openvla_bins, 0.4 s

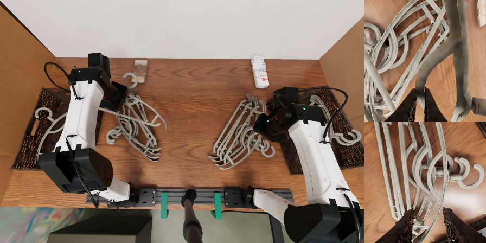R 314 42 652, 3 24 97, 82 55 -16, 31. L -248 -80 676, 3 15 99, 40 -91 12, 11. Camera 791, -1 -36 -93

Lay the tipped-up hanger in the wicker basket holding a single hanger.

128 130 130 126 128 129 91 97 130 119 135 119 94 0
